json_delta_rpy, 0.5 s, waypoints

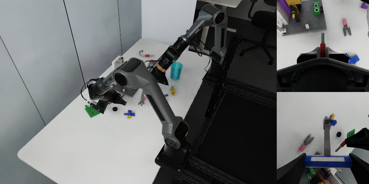R 275 49 123, 42 41 -81, 47 67 58, 80. L 377 147 78, -1 -67 -74, -100 8 -5, 12. Camera -106 758 851, 37 -63 -69, -86 -51 0

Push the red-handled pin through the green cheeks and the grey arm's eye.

{"right": {"position": {"x": 80.1, "y": -56.8, "z": 26.6}, "rotation": {"roll": -30.7, "pitch": -10.7, "yaw": 21.0}, "grip": 0.38}, "left": {"position": {"x": 7.0, "y": -90.3, "z": -32.9}, "rotation": {"roll": -2.7, "pitch": 3.2, "yaw": 7.0}, "grip": 0.00}}
